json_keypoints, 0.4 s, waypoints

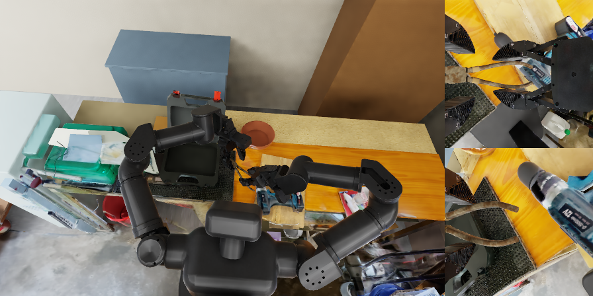R 386 -63 159, 37 45 -81, -78 63 0, 52. L 426 -16 207, -26 -32 -91, -77 64 -1, 60. Camera -128 35 1239, 52 2 -85, 7 -100 2
{"right": {"points": [342.0, -117.4, 256.2, 414.2, -85.8, 158.9, 358.5, -40.6, 158.7]}, "left": {"points": [456.7, 22.4, 316.4, 394.8, 9.5, 206.8, 456.3, -41.6, 207.3]}}

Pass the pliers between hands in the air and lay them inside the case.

{"right": {"points": [342.2, -117.3, 256.4, 398.2, -72.6, 159.0, 374.8, -53.6, 158.9]}, "left": {"points": [446.3, 9.7, 282.8, 384.6, -2.8, 173.0, 446.3, -54.1, 173.6]}}
